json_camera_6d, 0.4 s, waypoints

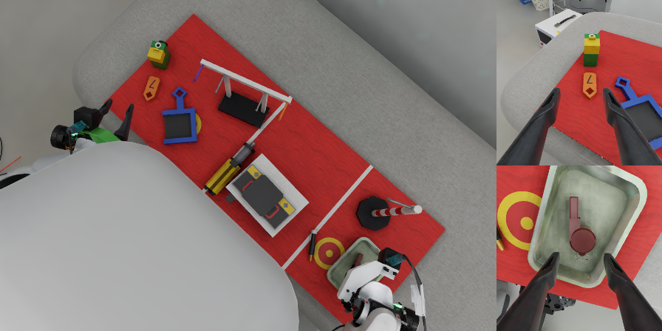R 211 216 715, 11 -8 99, 91 41 -6, 41. L -241 -109 710, 24 -84 48, 97 25 -5, 40. Camera 795, 0 -15 -99
{"right": {"position": [0.211, 0.216, 0.715], "rotation": [0.405, -0.907, -0.120, 0.908, 0.414, -0.065], "gripper": 0.041}, "left": {"position": [-0.241, -0.109, 0.710], "rotation": [0.078, -0.474, -0.877, 0.967, 0.250, -0.049], "gripper": 0.040}}

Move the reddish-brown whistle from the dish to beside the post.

{"right": {"position": [0.211, 0.216, 0.715], "rotation": [0.400, -0.908, -0.122, 0.910, 0.410, -0.064], "gripper": 0.041}, "left": {"position": [-0.234, -0.112, 0.707], "rotation": [0.054, -0.396, -0.917, 0.977, 0.212, -0.035], "gripper": 0.040}}
